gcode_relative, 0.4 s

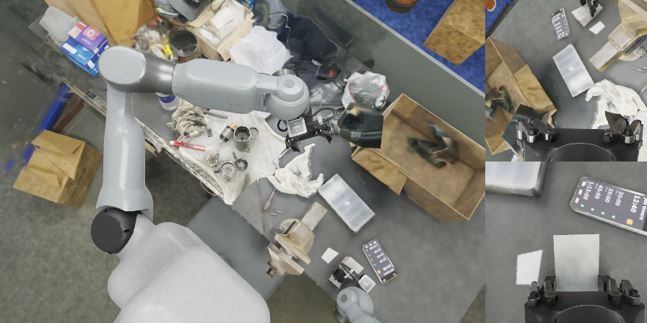R 328 -363 21, 30 0 -96, 0 -100 0, 60. L 499 15 390, 17 -41 -90, -74 55 -39, 89. Camera 145 -20 1322, 19 17 -97, 66 -75 0

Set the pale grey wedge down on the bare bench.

T1 G91 G1 X-0.1 Y0.6 Z0.2 A0.0 B-0.2 C-0.1 S89.0
T2 G91 G1 X0.0 Y0.0 Z0.0 A0.0 B0.0 C0.0 S89.1
